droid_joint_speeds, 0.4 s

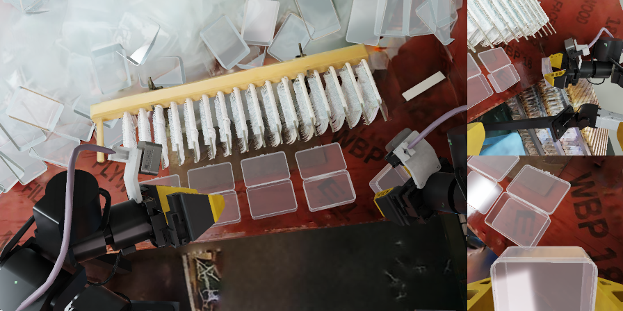R joints 16 64 35 -30 -25 -20, 232 -165 100, 32 55 -77, 72 -67 -18, 58. L joints -27 35 42 -34 33 -44, 165 125 263, 42 -82 -39, -30 -53 80, 94. Camera -4 -4 933, 32 12 -94, 4 -99 -12

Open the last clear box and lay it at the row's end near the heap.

[0.38, -0.13, -0.31, 1.28, -0.32, 1.64, 0.52, -0.12, -0.02, -0.26, 0.80, 0.09, -0.81, 0.00]
